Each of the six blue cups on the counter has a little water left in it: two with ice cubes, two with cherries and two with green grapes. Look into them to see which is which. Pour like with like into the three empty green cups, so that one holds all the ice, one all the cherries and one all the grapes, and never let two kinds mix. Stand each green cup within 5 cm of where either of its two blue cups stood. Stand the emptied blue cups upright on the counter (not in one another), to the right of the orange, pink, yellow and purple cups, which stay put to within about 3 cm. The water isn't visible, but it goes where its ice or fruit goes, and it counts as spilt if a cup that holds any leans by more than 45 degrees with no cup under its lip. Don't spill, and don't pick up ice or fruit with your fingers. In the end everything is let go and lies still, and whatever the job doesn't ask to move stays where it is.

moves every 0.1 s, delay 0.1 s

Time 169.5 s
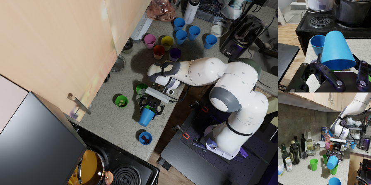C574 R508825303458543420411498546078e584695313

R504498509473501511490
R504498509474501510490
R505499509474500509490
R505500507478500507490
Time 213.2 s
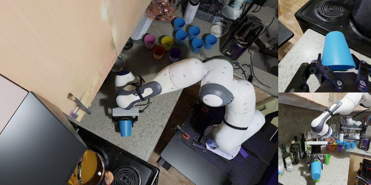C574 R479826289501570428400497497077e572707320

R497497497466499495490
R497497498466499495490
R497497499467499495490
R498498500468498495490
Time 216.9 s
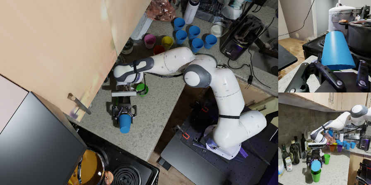C574 R478823290505518402400502496077e568735340

R502499498527501502490
R505498503528501502490
R511498518527501501490
R515498531525503500490
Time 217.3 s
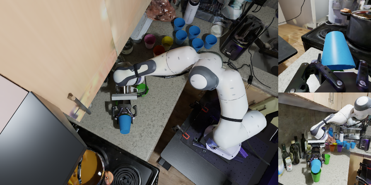C574 R479823292504542409400500496077e571722335

R517499539522504500490
R518501544520504501490
R518503545519504501490
R517504544518504501490
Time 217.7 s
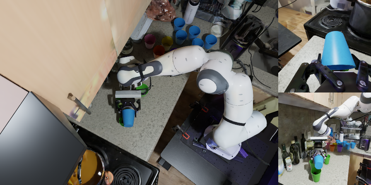C574 R485822305501560420400501499077e576711329

R515504543518504501490
R514503543518503501490
R513503542518503501490
R513501543517503501490
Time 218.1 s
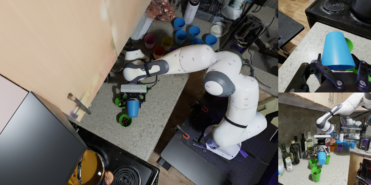C574 R491824319499573431400501503077e581705326

R512499543517503500490
R512498543517503500490
R511497544517503500490
R510496544516503501490
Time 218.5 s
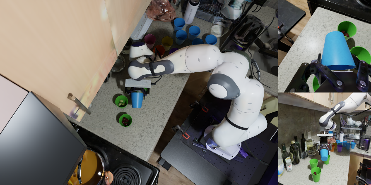C574 R496824333498583444400501505077e584700322

R510495543516503501490
R509494543516503500490
R509494544516503500490
R508493543515503500490
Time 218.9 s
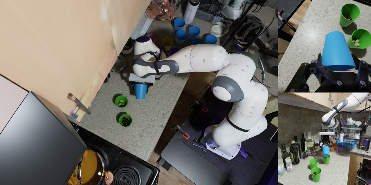C574 R502822347497590458400501509077e587697319

R508493543515502500490
R508494544515502500490
R507494543515502500490
R507495544515502500490
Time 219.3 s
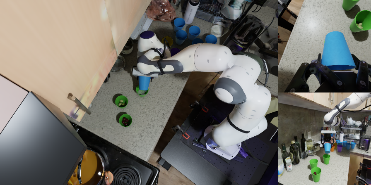C574 R507820361498596471401501511077e589694317

R507495544515502500490
R506496544515502500490
R506497544515502500490
R506498544516502500490
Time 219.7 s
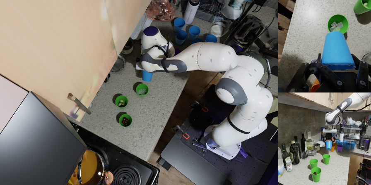C574 R512818375499599486401501514077e591693316

R505499543515502500490
R505500543515502500490
R505500543515502499490
R504500543515501499490
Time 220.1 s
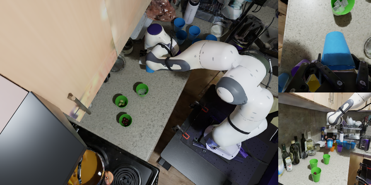C574 R518817390501600501402501518077e592693316

R502501543515501499490
R501501543515501499490
R500502544514501499490
R499504545514501500490
